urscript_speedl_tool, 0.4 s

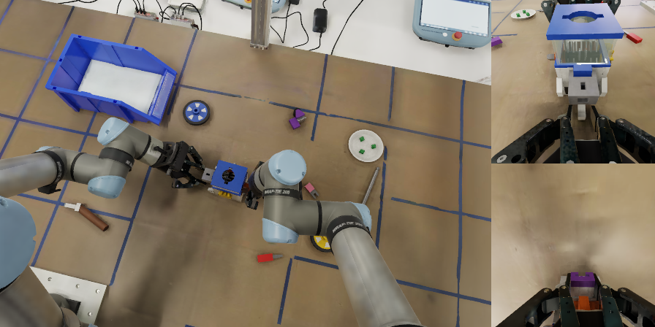R 15 936 220, -25 97 7, -27 0 -96, 35. L -127 949 261, 69 70 -20, -28 0 -96, 32. Camera 972, 0 95 31, 100 0 0

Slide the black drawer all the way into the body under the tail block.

speedl(in_tool([0.000, 0.000, 0.000, 0.00, 0.00, 0.00]), a=5) # right
rq_move(229) # right
speedl(in_tool([-0.001, 0.000, -0.049, 0.00, -0.01, 0.00]), a=5) # left
rq_move(162) # left
